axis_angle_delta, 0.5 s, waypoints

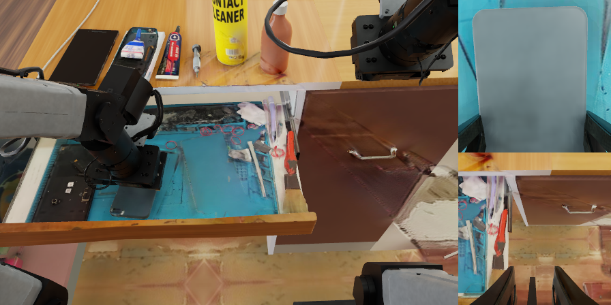R 274 -225 249, 53 0 -85, 0 -100 0, 29. L 258 138 28, 25 -1 -97, -14 -99 -2, 70. Camera -92 -30 545, 62 0 -79, -3 -100 -2

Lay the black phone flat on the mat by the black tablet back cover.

right position: 0.0 0.0 0.0; rotation: 0.08 0.84 0.54 0.1; gripper: 2.8
left position: 1.5 -0.8 -0.8; rotation: -0.32 -0.63 -0.71 6.2; gripper: 2.8
